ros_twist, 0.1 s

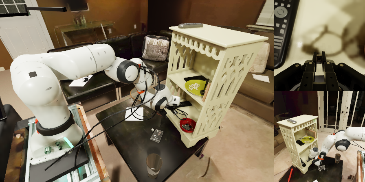R 753 21 114, 46 -8 -88, -17 -98 -1, 14. Camera 101 -499 915, 40 70 -59, 86 -51 -2

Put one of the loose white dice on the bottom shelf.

twist: {linear: {x: 0.000, y: -0.001, z: -0.003}, angular: {x: 0.00, y: 0.00, z: 0.00}}
gripper: {position: 0.036}
